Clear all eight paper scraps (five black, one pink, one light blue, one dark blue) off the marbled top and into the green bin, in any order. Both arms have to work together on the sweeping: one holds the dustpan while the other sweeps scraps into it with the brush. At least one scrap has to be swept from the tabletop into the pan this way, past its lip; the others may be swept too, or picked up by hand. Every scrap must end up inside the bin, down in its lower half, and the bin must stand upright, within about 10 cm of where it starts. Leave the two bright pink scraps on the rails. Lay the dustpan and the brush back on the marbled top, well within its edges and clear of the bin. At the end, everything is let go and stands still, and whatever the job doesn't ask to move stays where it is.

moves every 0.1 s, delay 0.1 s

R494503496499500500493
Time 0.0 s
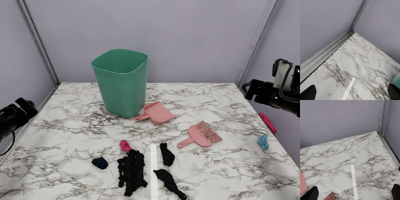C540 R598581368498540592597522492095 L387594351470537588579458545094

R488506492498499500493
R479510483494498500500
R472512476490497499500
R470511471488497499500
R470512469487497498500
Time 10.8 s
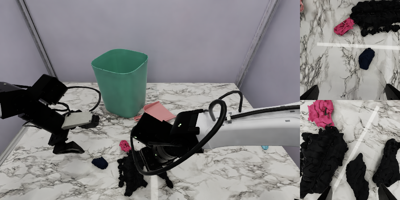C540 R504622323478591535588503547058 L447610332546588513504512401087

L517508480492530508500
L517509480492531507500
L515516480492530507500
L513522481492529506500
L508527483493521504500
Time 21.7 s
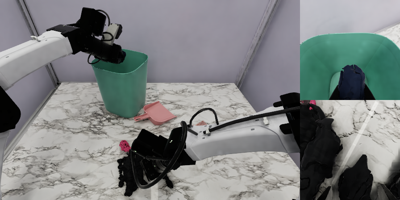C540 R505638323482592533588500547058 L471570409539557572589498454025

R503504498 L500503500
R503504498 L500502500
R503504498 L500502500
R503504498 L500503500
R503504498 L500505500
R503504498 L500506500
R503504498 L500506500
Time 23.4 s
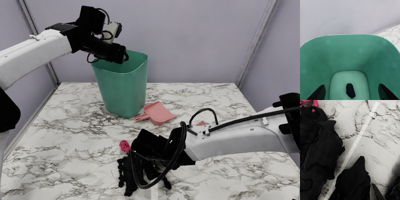C540 R504638323481592534588501547037 L471569409539557573589498454069

R504454498 L492469473497494495500
R502445499 L491469469497493494500
R494435507504498503490 L490468464496493493500
R492428512507496506490 L489473463496493492500
R490423517510494507490 L488484463494492493500
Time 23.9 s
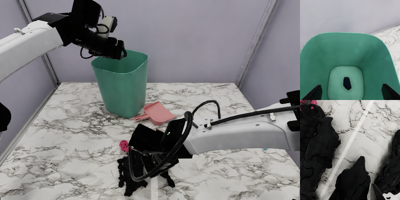C540 R506632322488594531588496548036 L468562401537558572591493459078

R492433516510495507490 L491494473494493495500
R493434522513493506490 L492499473493493495500
R494435526516492506490 L492502471493492495500
R493433529518491506490 L490504467492491495500
R491426534520490508490 L490501463492490494500
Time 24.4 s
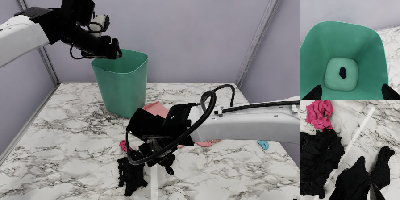C540 R504620327484592536583493555036 L465561391534562570593486467078

R492433527517492508490 L492495473496492494500
R491430529519492509490 L491500472495491494500
R491433527519492509490 L491504476494492495500
R489427532522491509490 L492511472492490495500
R489431527519494510490 L494507479494493495500
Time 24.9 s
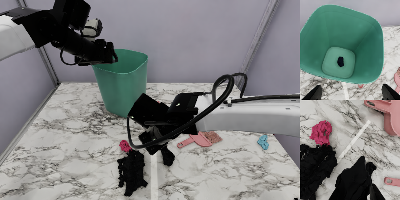C540 R503611334480587545576485563036 L463561381532565569595479477078

R489424531521493511490 L493510475494491495500
R491432523517495511490 L494506483496493496500
R492431524518495511490 L494507481496493496500
R492424528520495511490 L496509480495492495500
R493429524518496511490 L496509483496493497500
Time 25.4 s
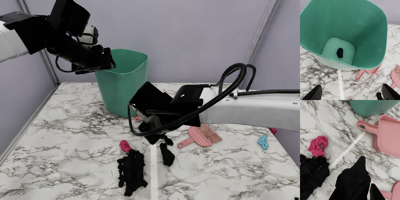C540 R501604341476582553571477567036 L461565375529569566595474485078

R493421528520495512490 L497512480495492496500
R495429521517496511490 L497507487497494497500
R495425523518495511490 L496511484496492497500
R495431518516497512490 L497505489498494497500
R495423523518496512490 L497512485496492497500
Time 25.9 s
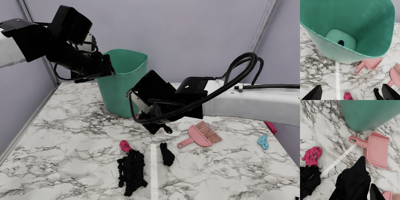C540 R500597348472576559566470569036 L461570369527572564595470493078

R496428518516497512490 L498508488497494497500
R496419524519496512490 L498514485496492497500
R497426519517497512490 L498509489497494497500
R498422521518496512490 L498513486496493497500
R499428516516498512490 L498507491498494497500
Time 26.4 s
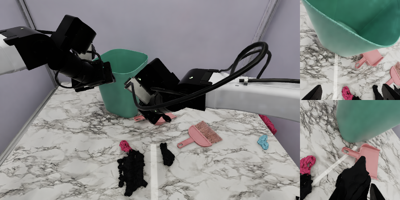C540 R498590353468570563562465570036 L462574365525575562595468501078

R498420520519496512490 L499513488497492497500
R498426516516497512490 L500508491498494498500
R497418521519495512490 L501514488497492498500
R498425516516496512490 L500509492498494498500
R497422519518495512490 L500515489497492498500
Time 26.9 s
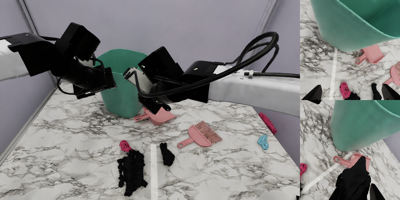C540 R498582359464564568558458570036 L462579361523577559594467508078

R495420521520493512490 L502519488495491498500
R495427517517493512490 L501515490497492498500
R493423521519492512490 L503518489496492499500
R492425520519491511490 L503521490495491499500
R488421525522489511490 L505528488493489500500
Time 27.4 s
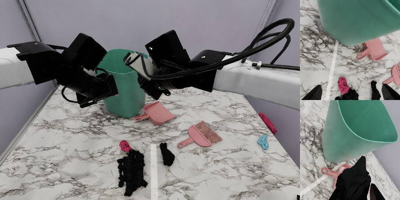C540 R497570366458554573555451568036 L464584358520580557592465516078

R486422529524489510490 L508535486491488502500
R486430527523489509490 L506537487491488503500
R484432527524488508490 L506544485489487506500
R483430527526487508490 L505545483487486508500
R486432522524489509490 L502538486489488508500
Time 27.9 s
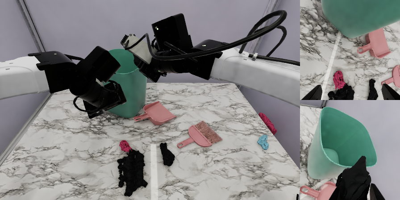C540 R493559378449540576549440564036 L469593353516584552590466528078

R486431523526489509490 L504538485488487511500
R486432523528489509490 L506534484489486512500
R482432527531488508490 L508534483488485515500
R483437530533488507490 L506541479487484519500
R484450527531489506490 L499546479488485521500
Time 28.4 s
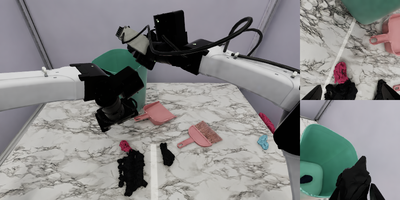C540 R487552390440524577542428555036 L476606348501591540588480542078

R486460522528489505490 L493547481490486520500
R489467511522492506490 L487542484493490516500
R492467503517493507490 L485536490496493512500
R496460497514495508490 L486531495499495508500
R499459494512496508490 L487534496499497507500
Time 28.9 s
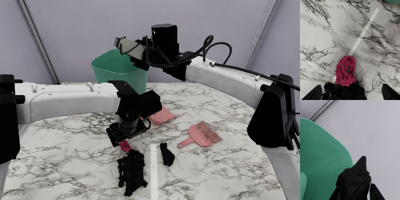C540 R481557400434514574535418546036 L479621343484594530585497553078

R501462495510497507490 L489538496499498506500
R502465495508498507490 L491536497499499506500
R502465495507498507490 L492528497500499505500
R503465495507498507490 L493524498500499505500
R503466495507498507490 L492521497500499505500
